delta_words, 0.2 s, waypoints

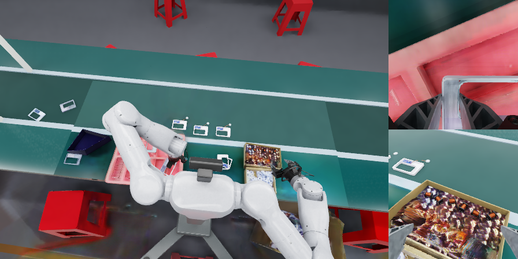R 479 1087 359, -21 59 78, 96 -1 27, 82. L -104 1200 400, -10 99 1, -41 -3 -91, 16. Camera 1266, 2 89 46, 100 -2 0

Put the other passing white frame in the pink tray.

L left 68 down 6 away 2 tipaway 1 ccw 9 tipleft 2 close 16
